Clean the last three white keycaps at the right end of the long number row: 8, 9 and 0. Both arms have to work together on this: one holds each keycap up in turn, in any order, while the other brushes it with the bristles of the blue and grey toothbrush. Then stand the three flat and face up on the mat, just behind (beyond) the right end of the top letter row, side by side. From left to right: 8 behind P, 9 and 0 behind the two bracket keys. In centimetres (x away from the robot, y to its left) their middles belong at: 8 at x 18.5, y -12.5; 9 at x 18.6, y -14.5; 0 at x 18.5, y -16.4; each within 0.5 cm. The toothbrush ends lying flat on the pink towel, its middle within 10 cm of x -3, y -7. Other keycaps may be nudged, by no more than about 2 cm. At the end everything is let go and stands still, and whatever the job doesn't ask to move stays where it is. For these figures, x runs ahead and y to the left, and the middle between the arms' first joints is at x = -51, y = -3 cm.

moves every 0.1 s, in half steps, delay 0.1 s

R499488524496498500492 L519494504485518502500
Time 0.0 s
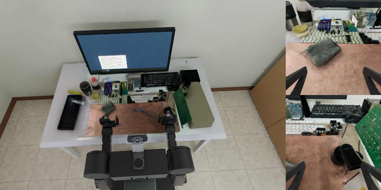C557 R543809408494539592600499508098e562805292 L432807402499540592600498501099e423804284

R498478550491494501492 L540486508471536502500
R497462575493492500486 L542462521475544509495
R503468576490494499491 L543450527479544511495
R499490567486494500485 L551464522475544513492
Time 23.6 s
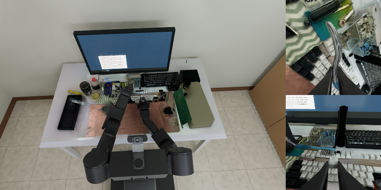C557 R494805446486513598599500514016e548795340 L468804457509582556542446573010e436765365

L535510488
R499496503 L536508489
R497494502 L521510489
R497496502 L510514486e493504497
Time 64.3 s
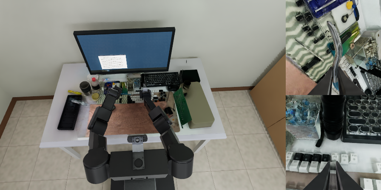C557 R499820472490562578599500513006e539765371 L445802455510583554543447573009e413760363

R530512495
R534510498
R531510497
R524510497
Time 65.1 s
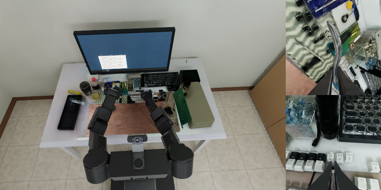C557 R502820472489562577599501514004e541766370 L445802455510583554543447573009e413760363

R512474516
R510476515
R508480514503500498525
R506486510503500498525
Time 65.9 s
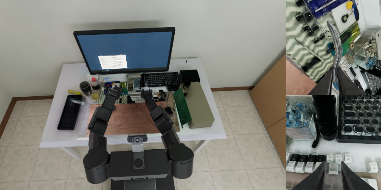C557 R502819473490564576599501513028e541764371 L445802455510583554543447573009e413760363

R510488508
R508492505
R505494504
R497494502
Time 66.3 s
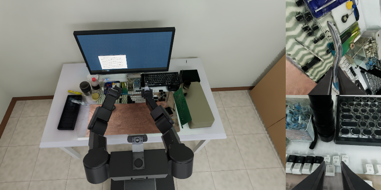C557 R504819473491563577599500512028e542764372 L445802455510583554543447573009e413760363

R496496500
R496498500
R496498500
hold
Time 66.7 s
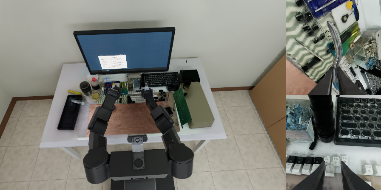C557 R503818473491563577599500512028e542764372 L445802455510583554543447573009e413760363

R495508496
R492516491
R493526485
R497530483
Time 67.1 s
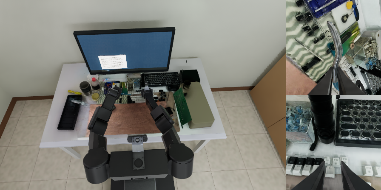C557 R503818474490562578599500512028e542764371 L445802455510583554543447573009e413760363

R496536479
R496536479
R496524486
R495516489
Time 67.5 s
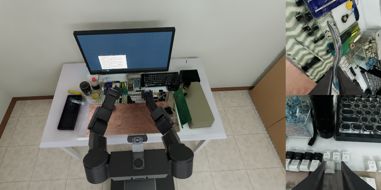C557 R503822472491562578599500512028e542766370 L445802455510583554543447573009e413760363

R495512492
R495512492
R495512492498498501495
R495514492498498501495
R496510493498500501492
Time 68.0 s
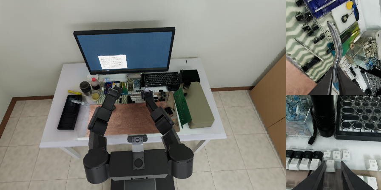C557 R503823471490562578599500513022e542766370 L445802455510583554543447573009e413760363

R498506497499500498492
R498504497500500500492
R499504498500500500493
R498504497498500501493
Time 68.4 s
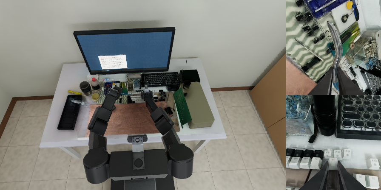C557 R503823471490562578599500513016e542766370 L445802455510583554543447573009e413760363

R499504498497500499495
R499504498500500500495
R499492506500500500506
R499482510
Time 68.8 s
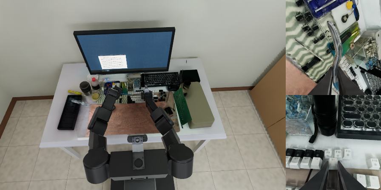C557 R503823471490562578599500513016e541766370 L445802455510583554543447573009e413760363

R500462523
R500448533
R496434512510502501500
R494436483515502502500
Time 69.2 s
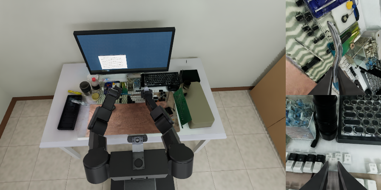C557 R502814473492562578599500510016e544768368 L445802455510583554543447573009e413760363

R480454449524494504500
R486468436527496502500
R484460440528494504500
R476456447534494505500 L529502508
